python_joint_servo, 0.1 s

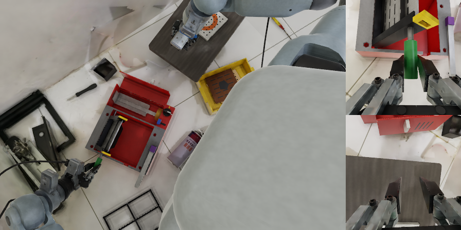R joints -86 19 32 114 -12 -13 -59, 341 -348 266, 23 20 -95, 97 5 25, 28. L joints 51 -46 -2 -87 2 23 75, 359 163 184, -9 -59 -80, -96 -16 23, 19. Camera 113 39 1200, 11 -17 -98, -85 -53 0
right.servo_j([-1.502, 0.333, 0.563, 1.988, -0.209, -0.235, -1.037])
right.gripper.move(0.028)
left.servo_j([0.889, -0.799, -0.033, -1.522, 0.030, 0.401, 1.301])
left.gripper.move(0.019)

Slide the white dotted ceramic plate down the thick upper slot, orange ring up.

right.servo_j([-1.668, 0.318, 0.713, 1.928, -0.287, -0.210, -0.979])
left.gripper.move(0.000)
